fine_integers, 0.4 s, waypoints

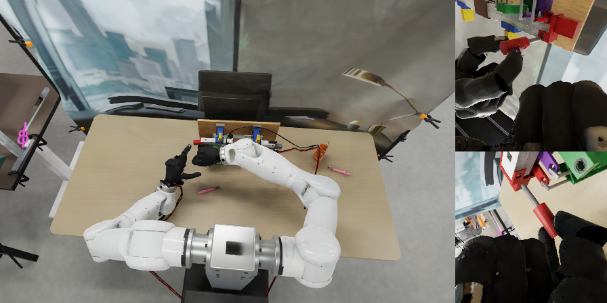R 436 156 212, 39 22 -89, 3 -97 -22, 12, tips -15 -142 200, -13 -156 193, -21 -125 110, -6 -125 109, 8 -117 98. L 418 182 237, 45 -90 2, 64 34 69, 92, tips -69 79 201, -50 214 202, -19 123 108, -9 124 93, 8 116 92. Camera -135 20 1262, 50 2 -86, 7 -100 2
43648,15568,21206,-28529,190,-5925,1160,-1528,-14171,19950,-1281,-15594,19277,-2087,-12477,11036,-577,-12502,10935,819,-11731,9829,41769,18191,23692,12493,9231,-2766,9238,-6865,7945,20104,-5049,21404,20188,-1925,12305,10807,-905,12402,9350,757,11562,9242

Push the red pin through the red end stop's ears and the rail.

43862,15616,21118,-28590,664,-5996,0,-1546,-14158,19959,-1290,-15611,19288,-2089,-12479,11035,-581,-12504,10929,810,-11736,9814,41754,18236,23661,12495,9251,-2778,9369,-6803,7987,20134,-4986,21355,20213,-1926,12306,10805,-906,12404,9349,752,11566,9235
